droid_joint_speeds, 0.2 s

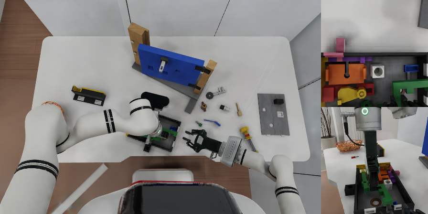R joints -14 112 -98 -67 -79 -66 61, 237 -98 68, 39 82 -42, 90 -43 0, 20. L joints -61 -109 143 77 118 71 -236, 245 14 48, -5 -14 -99, -29 -94 15, 12. Camera 147 19 872, 25 -1 -97, -2 -100 1

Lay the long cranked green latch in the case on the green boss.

[0.00, 0.00, 0.00, 0.00, 0.00, 0.00, 0.00, 0.66, 0.04, 0.05, 0.01, 0.01, -0.01, -0.02, 0.05, 1.00]
